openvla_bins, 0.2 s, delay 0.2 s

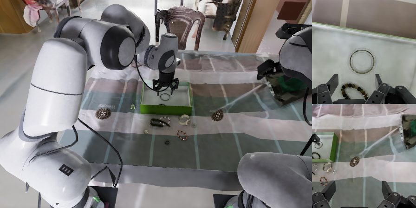R 403 -90 676, -1 27 96, 100 5 0, 88. L 49 -58 1100, -3 70 71, 99 -7 10, 74. Camera 800, 2 -70 -72

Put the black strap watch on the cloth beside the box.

128 128 128 128 128 128 255 124 132 107 128 108 108 214
